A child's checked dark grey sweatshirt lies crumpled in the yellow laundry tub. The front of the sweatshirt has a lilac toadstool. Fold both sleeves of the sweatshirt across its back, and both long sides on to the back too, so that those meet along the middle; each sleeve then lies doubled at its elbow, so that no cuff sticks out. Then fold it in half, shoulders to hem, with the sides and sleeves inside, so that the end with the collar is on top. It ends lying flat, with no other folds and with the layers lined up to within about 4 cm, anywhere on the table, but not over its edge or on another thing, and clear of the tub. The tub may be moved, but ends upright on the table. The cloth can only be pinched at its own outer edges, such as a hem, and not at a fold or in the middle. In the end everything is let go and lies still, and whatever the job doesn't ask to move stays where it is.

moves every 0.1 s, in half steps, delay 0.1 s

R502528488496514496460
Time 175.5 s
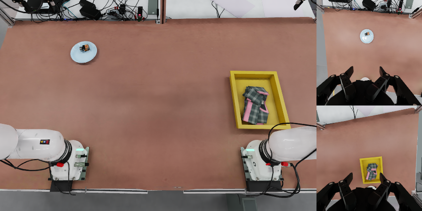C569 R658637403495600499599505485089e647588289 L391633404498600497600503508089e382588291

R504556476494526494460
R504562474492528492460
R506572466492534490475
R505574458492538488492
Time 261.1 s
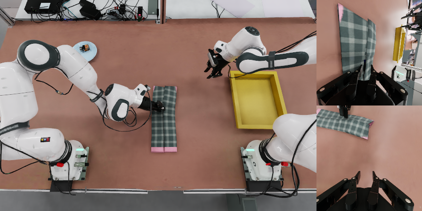C569 R583741392464593491477500597044e688627329 L513751339573568495568427498032e392637352

L506464494
L496474498
L488486500
L482494500
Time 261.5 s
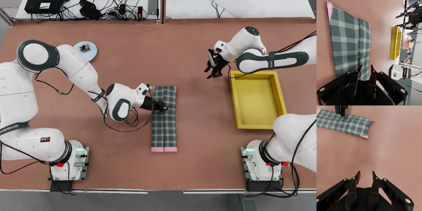C569 R583741392464593491477500597044e688627329 L516746338575566495566425496032e392636352

L482500496
L486502492
L476478494498498514512
L464454498500498524512
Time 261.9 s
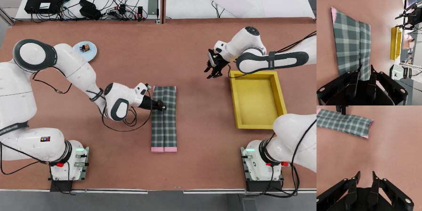C569 R583741392464593491477500597044e688627329 L514746338574567496567426495032e391632350

L456434503500498532512
L456436517512512528500
L456450529520522524500
L465474542526532516500
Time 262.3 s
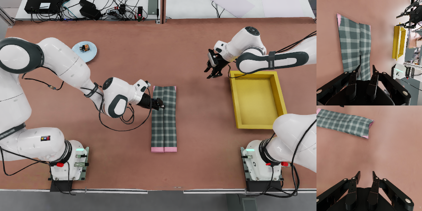C569 R583741392464593491477500597044e688627329 L510738338566575494574433493044e391618341

L479492546526538508500
L495502548526546502500
L505508550526550498500
L513508556526552496500
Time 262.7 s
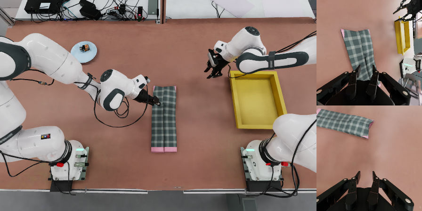C569 R583741392464593491477500597044e688627329 L503737342559580493576442471044e388609333

L519506560528552496500
L523506560526552494500
L525506558526552494500
L525508558526552492500
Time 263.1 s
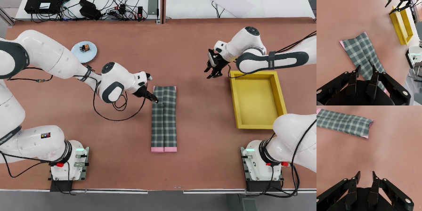C569 R583741392464593491477500597044e688627329 L501737349555583490567449446044e386609334

L525510558524552492500
L527514558524552492500
L527516558522552492500
L529516558522552490500
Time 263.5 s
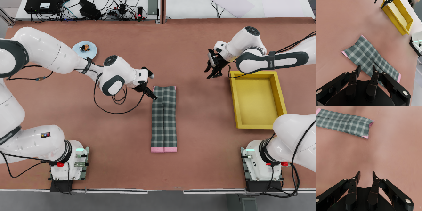C569 R583741392464593491477500597044e688627329 L500738355551586488552459425044e384610335

L527516558522552490500
R472502490500502502500 L527518556520548490500
R444502483 L527518554518544490500
R424504477 L527518548514540492500
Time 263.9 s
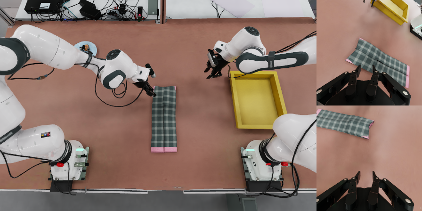C569 R582741392464593491476500597044e687627330 L499738361547587487532470410044e383613337

R408504473500506502500 L527518546514538492500
R404504475500508502500 L527518546514538492500
R412502481500508502500 L525518546514536492500
R416502483502508500500 L525520546514536492500
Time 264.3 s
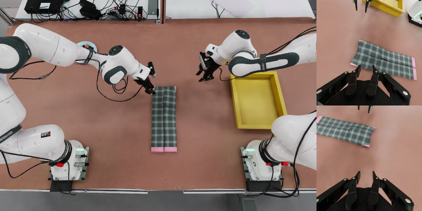C569 R568742386461592489476501597044e681628335 L499739365544589487516478404044e382615339

R416502485502508500500 L523522548514538492500
R420502485504508500500 L523522546514536492500
R418504485504508500500 L523524548514538492500
R418504485504508500500 L523524548514538492500
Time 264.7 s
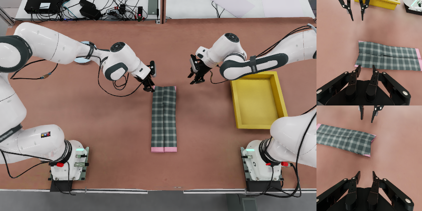C569 R555742382460591489477502597044e672628339 L498739370541590487500486401044e382617341

R424504489506506500500 L523524546514536492500
R446502495506506500500 L525524538510526492500
R456500499506506500500 L524524534508522492500
R464500502506506500500e464490502 L522524532506522492500
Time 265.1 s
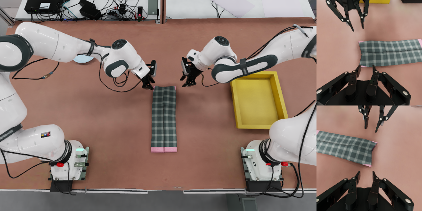C569 R543743379459591488478503598044e664629342 L498740374539591488486493401044e381618342

R468500502506506500500e466490502 L522524530506522492500
R470500502506506500500 L522524530504520492500
R474498500506506498500 L524524528504516492500
R478496502506506498500 L524524526502514492500
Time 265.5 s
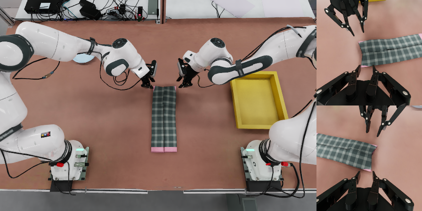C569 R538744378458590489479503598044e660629344 L498740375538592489479497402044e381619343

R482494504506506498500 L522524526502514492500
R484494504506506498500 L522524524502514492500
R484494504506506498500 L522524526502514492500
R486496504506506498500 L522524524502512492500
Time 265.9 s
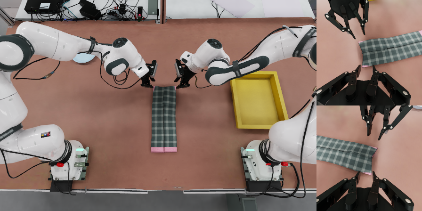C569 R534744377458590489479503598044e657630344 L498740376538592489475499403044e381620343

R492496506506506498500 L522524522500510494500e504540528
R498496508506506498500 L522524520498508494500
R502494510506506500500 L522524520498506494500
R504494510506506500500 L524524518498506492500
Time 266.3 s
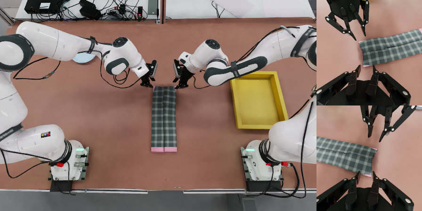C569 R533744376458590489479503598044e656630345 L498740377538592489473500404044e381620344

R504494508506504498500 L524524518498506492500
R506494506506504498500 L524522514498504492500
R506496504506502498500 L522520508496502494500
R506496502 L516516500496502496500
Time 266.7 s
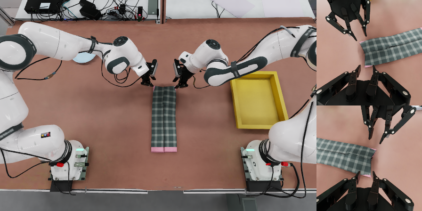C569 R532744377457590490481502598044e656630345 L499741380539591489471501404044e381623345

R508498500 L510510496
R508498498 L504504496
R508500498 L498498498
R506500496 L494494500
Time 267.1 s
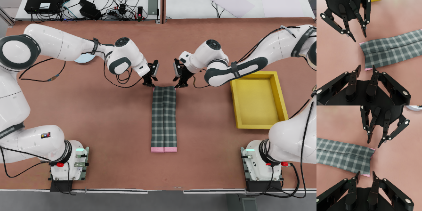C569 R532743378458590492482500598044e656629344 L501744379541590486470499405044e382627348

L494492500
L494494498
L494494498
L494494498
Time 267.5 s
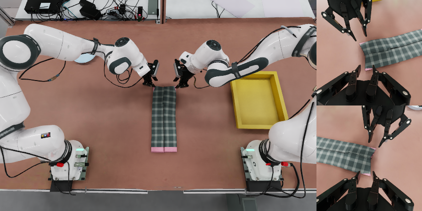C569 R533743377459591492481500598044e655628344 L502744379541590487470499405044e382627348

L494494498
L492494498
L492494498
L494496498
L494498496
L496500494
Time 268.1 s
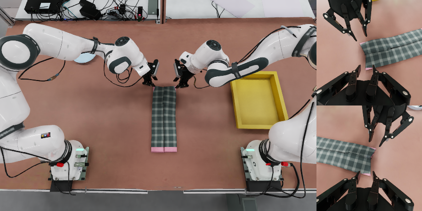C569 R533743377459591492481500598044e655628344 L501743380540591487469500405044e382626347

L496502494
L498502496
hold
hold
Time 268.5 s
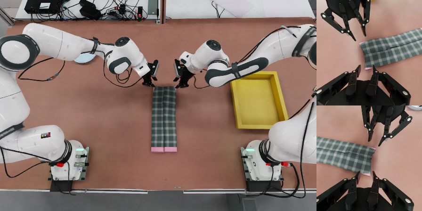C569 R533743377459591492481500598044e655628344 L501743379540591487469500405044e382625347

hold
hold
hold
hold
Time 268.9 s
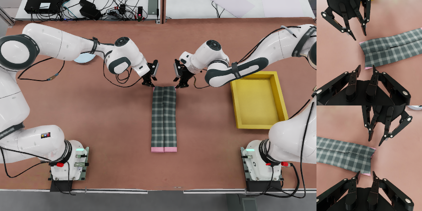C569 R533743377459591492481500598044e655628344 L500743379540591487469500405044e382625347

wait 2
R486520506 L512520500
R478536508 L518536502500498498500
R470548510498498500500 L524550504
R462552511 L528556504500498498500
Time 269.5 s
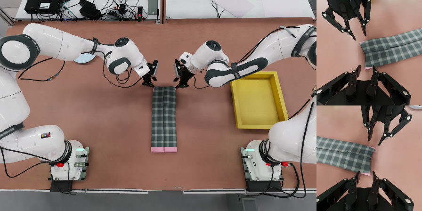C569 R533745378459591492482500598044e654628344 L500744379540591488471500404044e382626347

R462546511 L530550506
R468540510 L530546508
R476536510 L528544512
R482532508 L526542514
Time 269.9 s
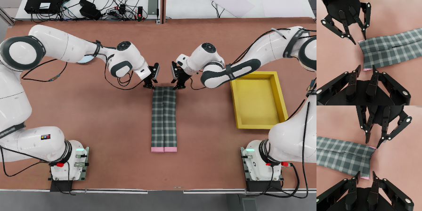C569 R530751378459591491481501598044e651632347 L501749378539591488471500404044e385627348

R486526508 L524540514
R486526506 L522540512
R488526504 L522540512
R488528504 L522542512
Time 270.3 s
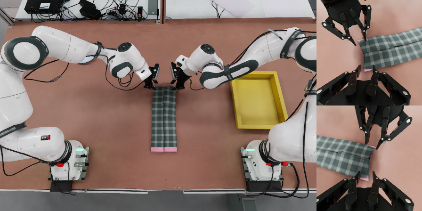C569 R529754379459591491481501598044e650635348 L502752379540591488472499404044e386629349

R488522504 L522538510
R488518504502498500460 L522532510500500498460
R488512504502498500460 L520528510500500498460
R488510504502498500460 L520524510500500498460
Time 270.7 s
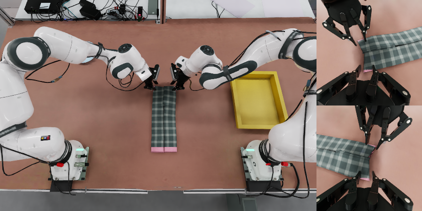C569 R529755379459591491481501598033e649636348 L502754379540591488472499404034e387630350

R488510504502498500476 L520524510502500498475
R490510502502498500489 L520524510502502498489
R490510502500498500489 L518522506500502498489
R492508500500500502489 L514518504500502498489
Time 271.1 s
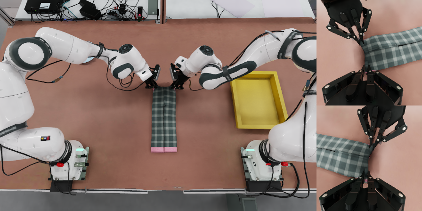C569 R529756379459591492480500598012e648636349 L503755380540591488472500404012e388631350

R496506500 L508510504
R500506498 L502506500
R500506496 L500504494
R502506496 L500502492
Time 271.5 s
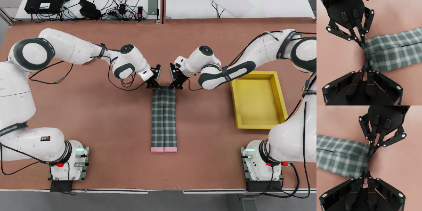C569 R528756380458591492480500598012e648637349 L505757381541591488472500404012e388634351

R502504496 L498500492
R502504496 L498500494
R502504496 L498500494
R504504498 L496500494
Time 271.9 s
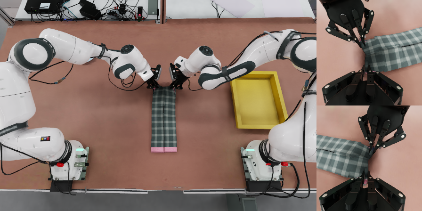C569 R528756379458590492480500598012e648637349 L505757381541591488472500404012e388634351

R504504498 L496500494
R504502498 L496500496
R504502498 L496500496
R504502498 L496500496
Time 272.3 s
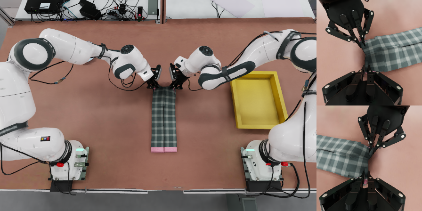C569 R528756379458590492480500598012e648637349 L505757381541591488472500404012e389634351

R504502498 L496500496
R504502498 L496500496
R504502498 L496500496
R504464488 L494460486
R506424478 L492420478
R506386466 L490384466
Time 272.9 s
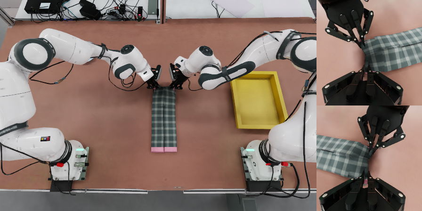C569 R527756379458590492480500598012e649637349 L506756380541590488471500404012e388633351

R513358456 L482354464
R525348444504500494490 L471344460504496504490
R535350434506500490490 L465346454508496506490
R539362417510500488490 L461356441512494506490
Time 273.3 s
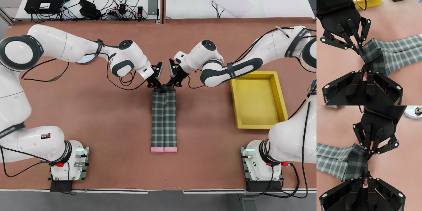C569 R524739376454588492480499598012e653631346 L508739374543589487470500405012e383625347

R541374407514500486490 L459368433516494508490
R541388397522502486490 L457382423524494508490
R543400391528502486490 L457392419530494508490
R542418387536504486490 L459408415538494505490
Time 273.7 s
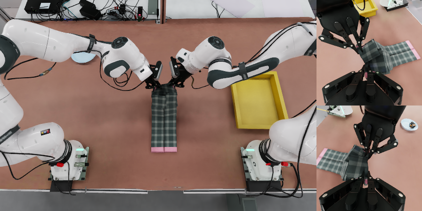C569 R523719364453588496479493598012e658617335 L507720362544589491469506405012e378610335

R543436389542504483490e459342307 L457422415544492507490
R543464395548506483490e437352293 L457450421550492507490
R543490405554506481490 L457474435552490509490
R543522441544508479490 L461502463544492511490
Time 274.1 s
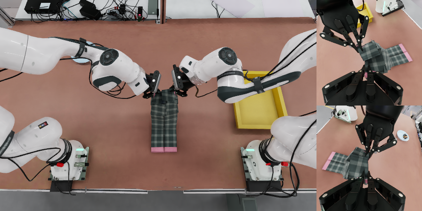C569 R523702347452587510479477595012e658601317 L505705345546588506470523407012e376596315

R540542467532506480490 L472516484532492510490
R532540466534506484490 L484508480534494506490
R521522452542504489490 L494488464540496499490
R517516450536504492490 L500482464536496498490
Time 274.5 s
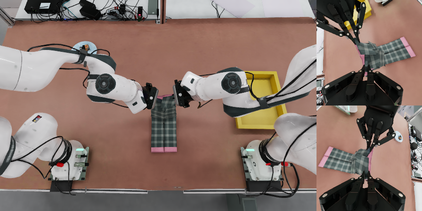C569 R526701338456586528480461590012e654592301 L500706337542587524470538412012e379589299

R519534438536504488490 L501494454538496497490
R519548436540504485490 L501506450540496499490
R517552446536504488490 L501506458534496498490
R515566442534504488490 L503516452534498498490
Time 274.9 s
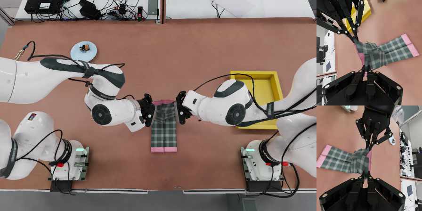C569 R526700327456579543481445581012e653590294 L499706327543581540471554421012e379588292

R513576442536504488490 L505526452534498498490
R511580446536504488490 L505532454534496498490
R507588438538504487490 L509540446536496498490
R505592434538504487490 L515548442538498499490e589500459
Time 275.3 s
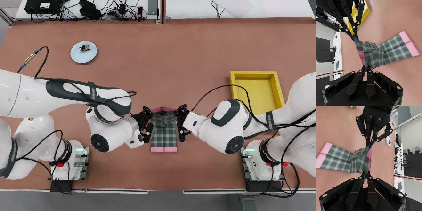C569 R527705317457572555481433572012e647588289 L497711317544574552472566430012e382587289

R505590440536504488490 L517546446536498500490e597504453
R507596444536504488490 L519554446534500498490
R505600450534504488490 L519560452532498498490
R503598458532504490490 L521560462528498498490
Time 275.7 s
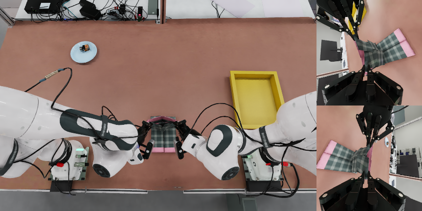C569 R527713305458564565481424562012e635588280 L496718306544565562472575440012e392588283

R503602458530504490490 L523562460528498498490
R505606458528506488490 L527566454528498496490
R509604460528506488490e384556356 L527564454526498496490e602548367
R511606456524508488490e396566347 L525568446522496498490e592556359
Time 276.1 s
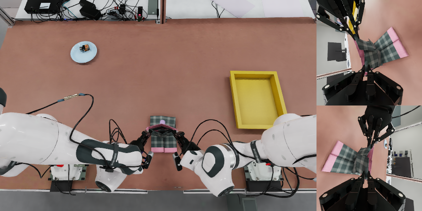C569 R525723296457557570480418554012e622590268 L495727299545558568472581449012e404590272

R513604454524508490490e410574341 L523568442520496498490
R511592462522508492490 L525556450518496496490
R511584460518508494490 L525552446514496496490
R511578458514510494490 L521546440510494496490e532558388
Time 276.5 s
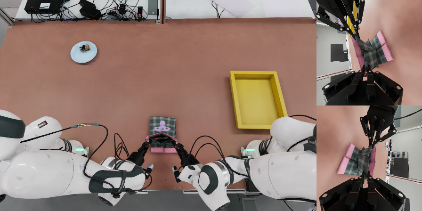C569 R525733285457553573478415548012e612596253 L495737289545554571471584455012e413596256

R516564470510510494490e469558402 L519534450506494496490e519548406
R518568470510510492490e473562402 L519538448506496496490
R518574472510508492490 L519546450504496496490
R518566490510508492520 L518540468504496496520
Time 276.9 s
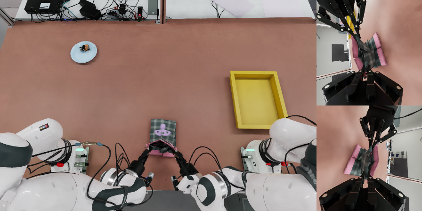C569 R525739276458552574479415548012e609602242 L495742281545552573472586457012e415601245

R514556508510508494520 L520530482502496496520e515540446
R514546520508508494520 L520522492502496498520
R518538526506508494508 L518514496502496498510
R524536528506510492500 L516508500
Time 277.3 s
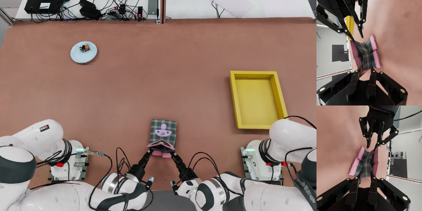C569 R523742273457551575479414546032e608605237 L495746277545551573472586457032e416605240

R526534530506510492500 L514506502
R524532528506508492500 L512506502
R516526522506504492500 L508506500
R508516514504502494500 L504506500
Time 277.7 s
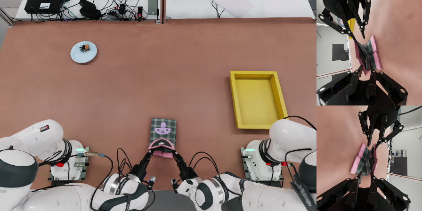C569 R526745275461551577479414546032e607607235 L497746277544550574474586457032e416606238

R500506506
R496498500
R518482484496500498500 L476484486494500500500
R542468467490500500500 L454470475490500500500
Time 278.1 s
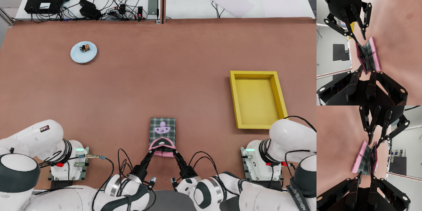C569 R527747276462550578478413545032e606609233 L497747277545549575474587458032e417607236

R549438457492500500500e567436545 L446438465490500500500
R553408449492498500500e585420565 L441408461492500502500
R543366453500498500500 L456368465498498502500e412406615
R531342462504498498500 L470342470502500504500e410406635
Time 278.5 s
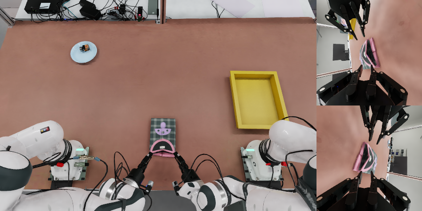C569 R528742271462551577478414546032e611605235 L494742272545550574475587457032e412603239

R530378478 L476374484
R530422492 L472422496
R532464506 L468464508496498506500
R530484512 L470486516
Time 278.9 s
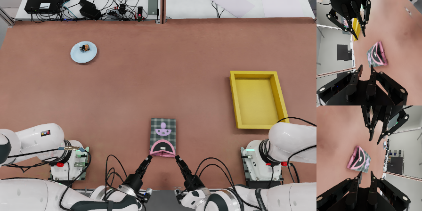C569 R529726266462550578478413545032e619597244 L494725267546549574475587457032e403595250

R526490508 L476492516
R522490504 L482490512
R518488500 L486488508
R514488498 L490488502
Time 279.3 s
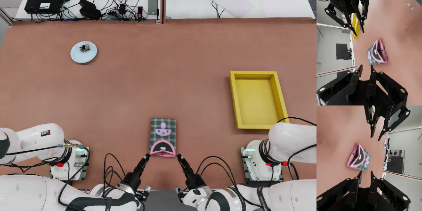C569 R531725268463550578477413544032e619596246 L492725269544549575475587458032e403594252

R508490498 L494490498
R502494500 L496494496
hold
R496500502
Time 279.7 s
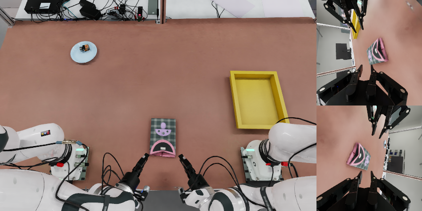C569 R533724267463551578477414545032e621594248 L490724269544551574474586457032e402593255

R494502502 L504504500
R494502502 L504504502
R494502500 L504504504
R494502500 L506502504
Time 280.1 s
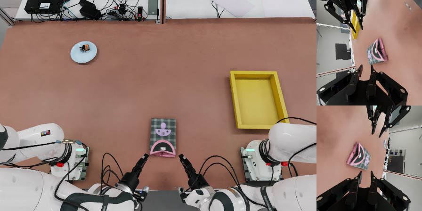C569 R533724267463551578477414545032e621594249 L490724269544551574474586456032e401592255

R494502500 L506502502
R494502500 L506502502
R494502500 L506502500
R494502500 L506502498
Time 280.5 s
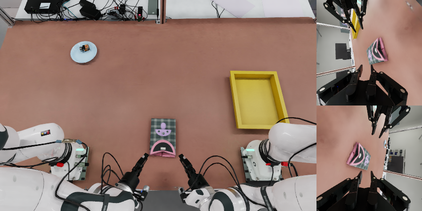C569 R533724267463551578477414545032e621594249 L490724269543551574474586456032e402592255

R494502500 L506502498
R496502502 L506502498
R496502502 L506502500
R498502502 L506502500
